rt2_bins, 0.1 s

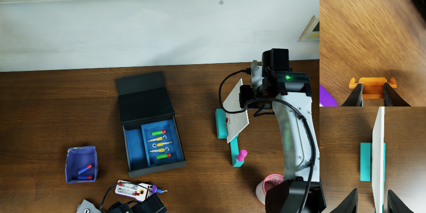R 450 -280 224, 35 6 -93, -5 -99 -9, 30. L 115 70 48, 2 -3 -100, -74 68 -3, 19. Camera 60 -7 941, 47 0 -88, -3 -100 -1

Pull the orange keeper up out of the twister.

0 128 128 128 128 128 128 180 128 128 129 128 128 128 242
